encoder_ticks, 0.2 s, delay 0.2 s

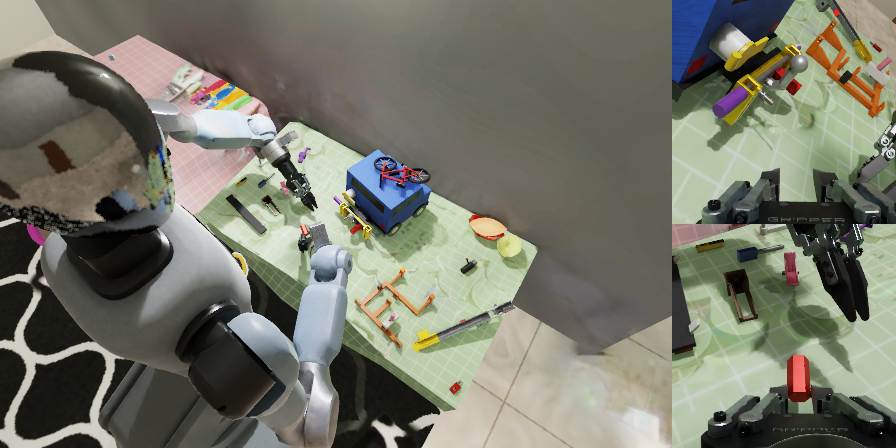R joints -55 79 -3 95 -13 -36 -38, 418 119 46, 33 68 -65, 89 -45 -1, 19. L joints 0 -48 63 -47 -64 10 71, 498 159 71, -9 -84 -54, -81 -26 53, 27. Camera -15 -393 1122, 41 36 -84, 67 -75 0
1418,2951,2018,3135,1903,1634,1610,19,2047,1497,2760,1511,1323,2163,2861,27

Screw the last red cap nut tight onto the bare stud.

1442,2930,2034,3116,1933,1661,1598,0,2059,1488,2756,1551,1310,2155,2883,27
